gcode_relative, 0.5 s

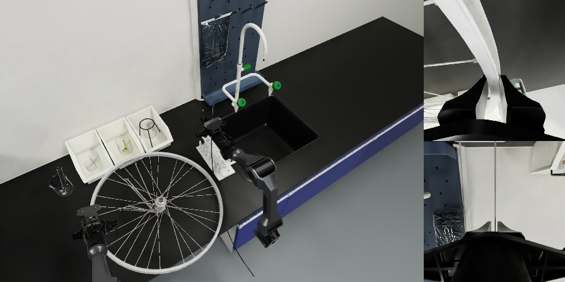R 553 -343 219, 100 -7 1, 7 100 0, 11. L 377 304 133, 61 7 -79, 13 97 19, 14. Camera -236 142 1235, 51 -34 -79, -56 -83 0

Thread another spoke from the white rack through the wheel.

T1 G91 G1 X-0.5 Y-0.7 Z11.9 A0.0 B0.0 C0.0 S0.4
T2 G91 G1 X0.0 Y0.0 Z0.0 A0.0 B0.0 C0.0 S9.1
